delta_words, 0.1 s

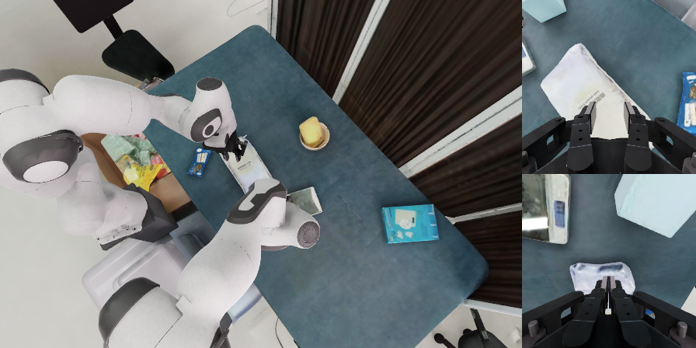R 25 1075 208, -28 87 41, -85 -2 -53, 1. L -106 1058 373, 11 95 -31, -97 17 17, 34. Camera 1189, 0 96 28, 100 0 0

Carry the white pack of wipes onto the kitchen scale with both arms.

R right 7 down 2 away 8 tipaway 1 tipright 1 close 1 L left 10 up 4 away 38 tipnear 6 ccw 14 tipleft 2 close 34
